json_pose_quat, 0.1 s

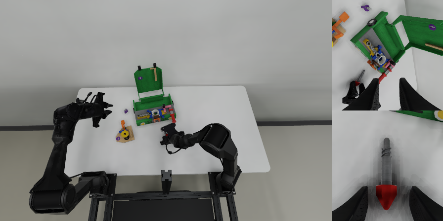R 260 -35 17, 49 26 -83, 44 -90 -2, 44. L 278 239 317, 54 -34 -77, 74 -25 63, 19. Camera -126 -9 991, 50 -1 -87, -2 -100 1
{"right": {"position": [0.260, -0.035, 0.017], "rotation": [0.075, -0.933, -0.215, -0.278], "gripper": 0.044}, "left": {"position": [0.278, 0.239, 0.317], "rotation": [0.311, 0.778, 0.530, 0.134], "gripper": 0.019}}

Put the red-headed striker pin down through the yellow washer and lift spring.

{"right": {"position": [0.263, -0.029, 0.018], "rotation": [0.083, -0.932, -0.215, -0.280], "gripper": 0.043}, "left": {"position": [0.277, 0.239, 0.317], "rotation": [0.310, 0.778, 0.530, 0.135]}}
